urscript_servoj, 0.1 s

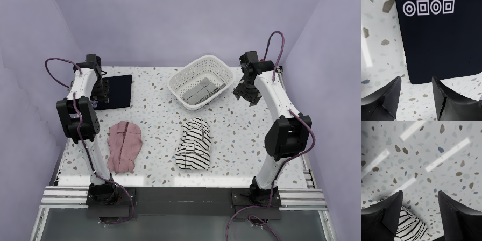R joints 10 105 101 -69 17 44, 381 -271 186, 31 -25 -92, -61 -80 2, 55. L joints 8 122 106 -62 -14 -85, 458 382 105, 17 27 -95, 98 7 20, 48. Camera -163 11 970, 49 0 -87, 1 -100 0
servoj([0.1725, 1.8273, 1.7579, -1.2107, 0.3051, 0.7609]) # right
rq_move(92) # right
servoj([0.1472, 2.1245, 1.8588, -1.0777, -0.2431, -1.4895]) # left
rq_move(114) # left

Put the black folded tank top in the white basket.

rq_move(89) # right
servoj([0.1518, 2.1438, 1.8266, -1.0631, -0.2511, -1.5009]) # left
